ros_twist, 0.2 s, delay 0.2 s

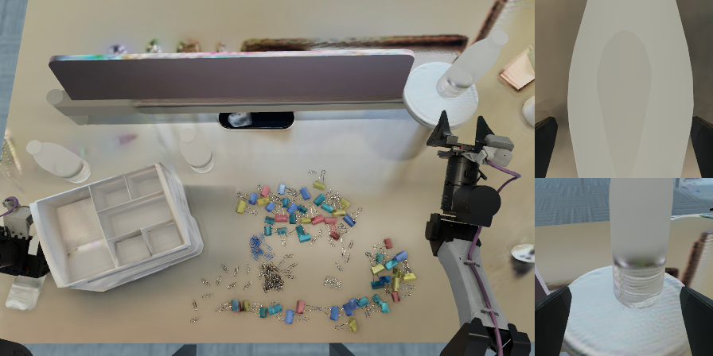R 626 -419 269, 96 -17 23, -17 -99 0, 73. L 344 570 21, 18 -15 -97, -18 -98 12, 87. Camera 316 -3 1002, 24 -1 -97, 0 -100 1

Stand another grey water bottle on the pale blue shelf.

right_twist: {linear: {x: -0.001, y: 0.000, z: 0.003}, angular: {x: 0.00, y: 0.00, z: 0.00}}
right_gripper: {position: 0.073}
left_twist: {linear: {x: -0.003, y: 0.002, z: 0.000}, angular: {x: 0.00, y: 0.00, z: 0.00}}
left_gripper: {position: 0.087}
